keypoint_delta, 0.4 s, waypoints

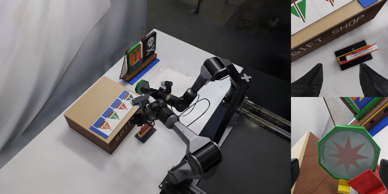R 13 1059 866, -78 19 59, 54 69 48, 99. L -14 957 612, -25 89 37, 88 6 47, 47. Camera 1158, 0 79 61, 100 0 0

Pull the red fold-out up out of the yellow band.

R512496495499499501508504504 L500500500496500497504500501
